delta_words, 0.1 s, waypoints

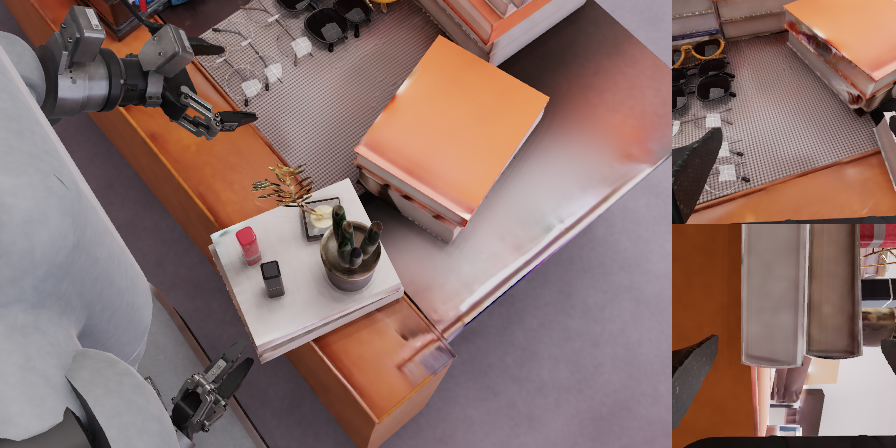R -107 1017 230, 64 1 76, 1 -100 0, 100. L -115 887 529, 74 59 32, 42 -4 -91, 100. Camera 1055, 0 93 36, 100 0 0

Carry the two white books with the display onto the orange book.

R right 20 up 2 away 26 tipaway 0
